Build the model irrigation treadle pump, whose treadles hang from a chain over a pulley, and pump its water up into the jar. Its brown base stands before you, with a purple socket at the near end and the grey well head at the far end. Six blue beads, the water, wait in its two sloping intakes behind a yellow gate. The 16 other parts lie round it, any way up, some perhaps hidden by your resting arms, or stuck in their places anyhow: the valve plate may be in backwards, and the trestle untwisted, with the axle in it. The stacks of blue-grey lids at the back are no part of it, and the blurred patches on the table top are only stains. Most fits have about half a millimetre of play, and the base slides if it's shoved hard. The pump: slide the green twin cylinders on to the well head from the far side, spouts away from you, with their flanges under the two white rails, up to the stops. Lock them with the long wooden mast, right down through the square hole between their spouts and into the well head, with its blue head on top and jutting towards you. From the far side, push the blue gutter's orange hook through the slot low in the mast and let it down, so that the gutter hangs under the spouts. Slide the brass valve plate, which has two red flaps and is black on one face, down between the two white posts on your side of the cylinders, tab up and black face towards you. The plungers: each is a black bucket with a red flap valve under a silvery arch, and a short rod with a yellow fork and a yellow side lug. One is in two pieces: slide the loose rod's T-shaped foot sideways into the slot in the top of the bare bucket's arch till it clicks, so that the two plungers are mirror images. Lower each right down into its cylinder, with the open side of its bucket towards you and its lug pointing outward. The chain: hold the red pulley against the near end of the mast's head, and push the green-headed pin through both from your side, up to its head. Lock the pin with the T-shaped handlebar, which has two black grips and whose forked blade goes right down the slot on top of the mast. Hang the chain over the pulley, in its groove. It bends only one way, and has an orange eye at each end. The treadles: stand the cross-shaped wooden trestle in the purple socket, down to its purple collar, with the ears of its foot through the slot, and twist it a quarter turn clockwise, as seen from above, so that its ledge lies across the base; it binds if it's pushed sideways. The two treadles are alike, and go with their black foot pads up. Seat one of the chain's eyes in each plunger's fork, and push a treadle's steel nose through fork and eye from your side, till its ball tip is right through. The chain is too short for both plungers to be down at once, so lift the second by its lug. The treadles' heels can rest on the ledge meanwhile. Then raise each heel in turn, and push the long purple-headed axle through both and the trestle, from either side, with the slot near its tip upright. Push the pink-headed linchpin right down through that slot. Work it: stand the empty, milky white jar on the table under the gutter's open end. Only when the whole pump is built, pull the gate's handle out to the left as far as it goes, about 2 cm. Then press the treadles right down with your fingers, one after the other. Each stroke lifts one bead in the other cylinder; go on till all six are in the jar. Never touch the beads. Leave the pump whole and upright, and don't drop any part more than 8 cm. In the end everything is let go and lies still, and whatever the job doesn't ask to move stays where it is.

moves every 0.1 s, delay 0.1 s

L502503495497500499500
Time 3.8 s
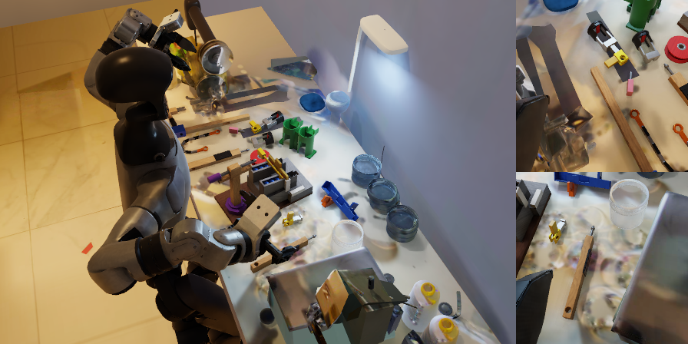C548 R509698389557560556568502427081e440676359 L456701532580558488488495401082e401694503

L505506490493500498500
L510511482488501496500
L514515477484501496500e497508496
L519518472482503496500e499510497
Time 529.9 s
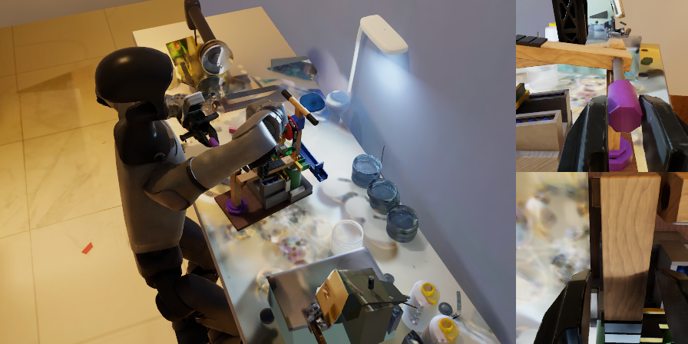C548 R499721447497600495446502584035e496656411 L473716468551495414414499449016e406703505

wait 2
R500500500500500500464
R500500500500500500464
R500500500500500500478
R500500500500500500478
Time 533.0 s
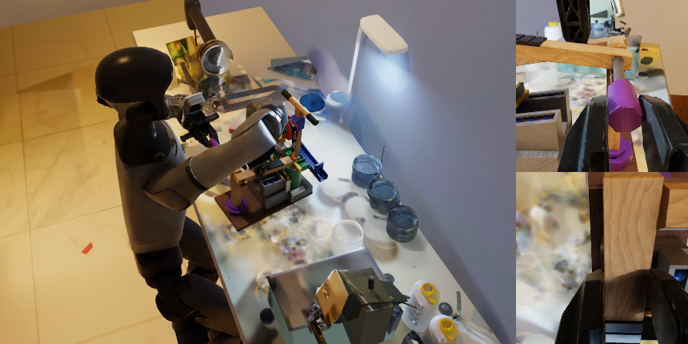C548 R498720446495600493447503585022e496655411 L473717467551496414414499449016e407703505

R500500500500500500490 L500500500
L500499501
L499499502
L499498502
L500498502
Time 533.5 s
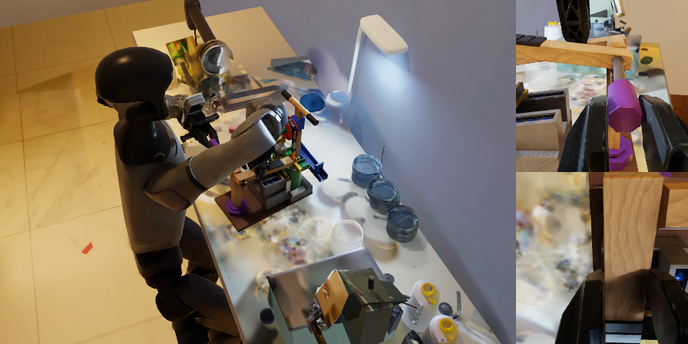C548 R498720446495600493447503585022e496655411 L473717467551496414414499449016e407703505

L501497502
L500498501
L500498501
R500500500500500500507 L501497501500500499507
L501496501
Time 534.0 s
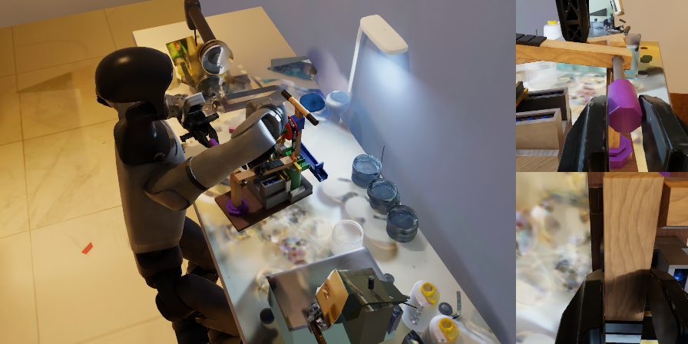C548 R498720446494600493447503585022e496655411 L473717467551497414414499449016e407703505

L501496501
L500496501
L501495501
L501495500
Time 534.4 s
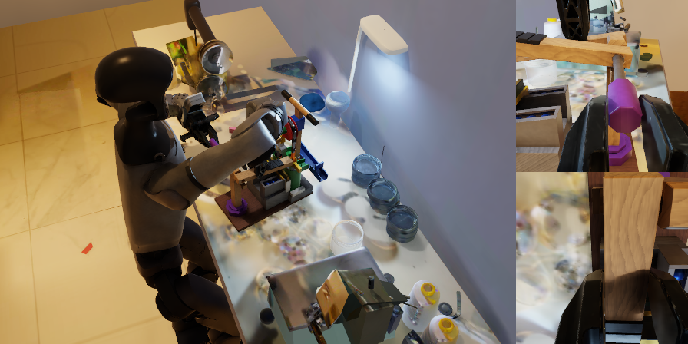C548 R498720446494600493447503585022e496655411 L473717468551498414414499449016e407703505

L501495500
L501495500
L500495500
L500495500
L501495500
L501495500
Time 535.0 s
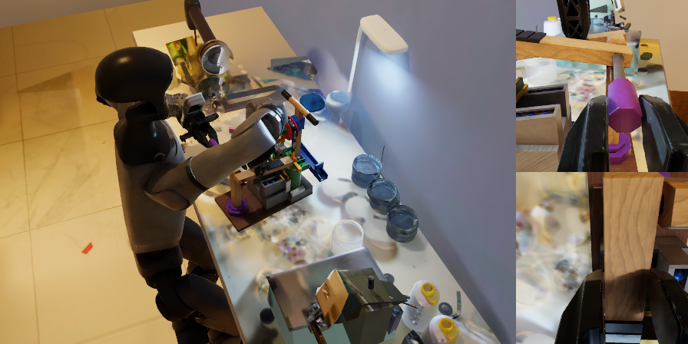C548 R498720446494600493447503585022e496655411 L473717468551498414414498449016e406702505

L502495499
L503495497
L503495496
L500500500500500500500
L500500500
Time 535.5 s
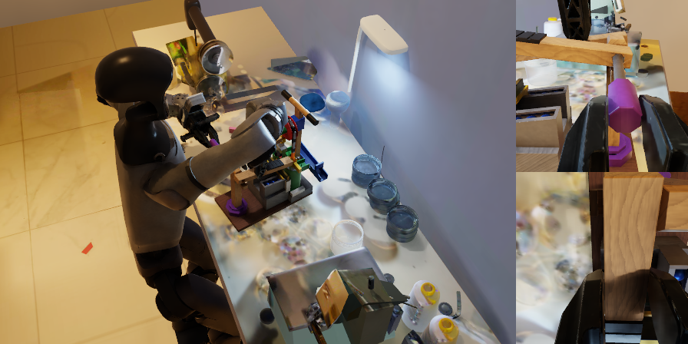C548 R498720446495600493447503585022e496655411 L473717467551498414414498449016e407702505

L500499501
L500498501
L499498502
L499496502
L500496502
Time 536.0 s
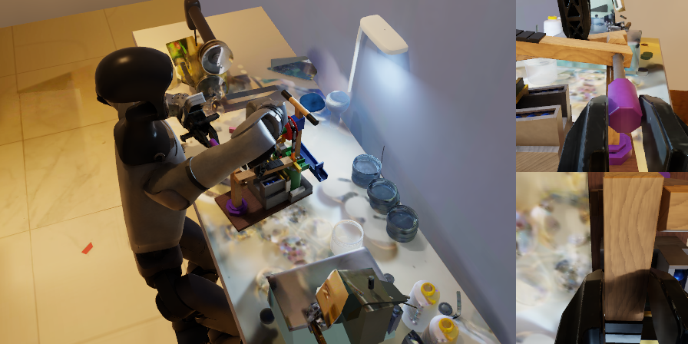C548 R498720446494600493447503585022e496655411 L473717467551499414414498449016e407702506

L501495501
L501495501
L500496500
L501494500
L501493500
L501492500
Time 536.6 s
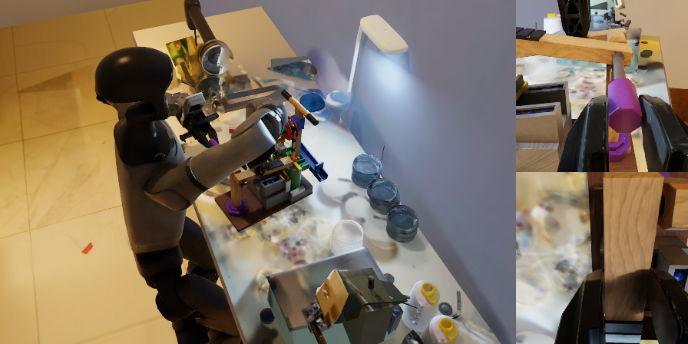C548 R498720446494600493447503585022e496655411 L473717468551500414414498449016e407701506

L501492500
L502493499
L503493497498500497500
L503493498498500497500
